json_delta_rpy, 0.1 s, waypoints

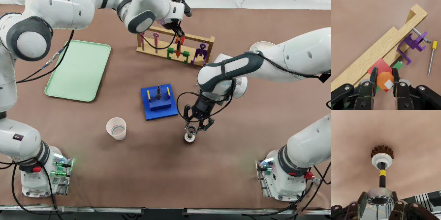R 122 -121 124, -55 34 -76, -51 -86 -2, 44. L 561 -71 244, 28 -44 -85, -86 -52 -2, 22. Camera -262 6 1100, 44 -1 -90, 1 -100 2

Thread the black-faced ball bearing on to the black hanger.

{"right": {"position": {"x": 0.0, "y": -1.4, "z": -12.5}, "rotation": {"roll": -0.2, "pitch": 0.3, "yaw": -0.2}, "grip": 0.06}, "left": {"position": {"x": -0.7, "y": -0.1, "z": -0.5}, "rotation": {"roll": -0.1, "pitch": 0.5, "yaw": -0.1}, "grip": 0.00}}
